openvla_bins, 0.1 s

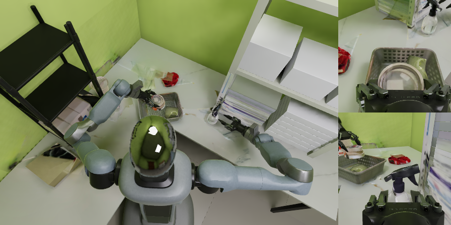R 346 35 1326, -64 -44 62, 74 -58 35, 49. L -73 -78 1373, 67 22 70, 21 85 -48, 93. Camera 1287, 2 -49 -87

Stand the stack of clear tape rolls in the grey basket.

128 128 128 128 128 128 119 128 129 129 128 128 128 128
